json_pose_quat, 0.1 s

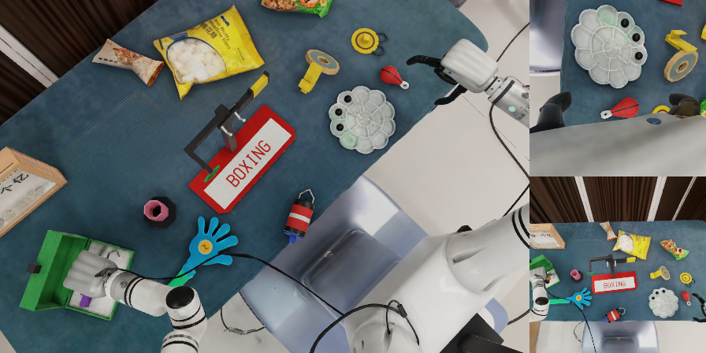R 286 -374 150, 35 41 -84, 91 4 40, 105, tips -2 71 141, -9 166 143, -18 69 92, -34 75 80, -51 77 69. L 477 422 57, 3 -9 -100, 91 42 -1, 14, tips -3 100 113, 16 116 144, 20 69 88, 37 74 78, 53 77 69. Camera 256 158 1052, 13 -14 -98, -69 -73 1
{"right": {"position": [0.286, -0.374, 0.150], "rotation": [0.002, -0.633, -0.721, -0.281], "gripper": 0.105, "thumb": [-0.002, 0.071, 0.141], "index": [-0.009, 0.166, 0.143], "middle": [-0.018, 0.069, 0.092], "ring": [-0.034, 0.075, 0.080], "little": [-0.051, 0.077, 0.069]}, "left": {"position": [0.477, 0.422, 0.057], "rotation": [0.038, 0.539, 0.841, -0.032], "gripper": 0.014, "thumb": [-0.003, 0.100, 0.113], "index": [0.016, 0.116, 0.144], "middle": [0.020, 0.069, 0.088], "ring": [0.037, 0.074, 0.078], "little": [0.053, 0.077, 0.069]}}

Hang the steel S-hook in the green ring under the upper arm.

{"left": {"position": [0.478, 0.399, 0.062], "rotation": [0.095, 0.552, 0.827, -0.048], "gripper": 0.000}}
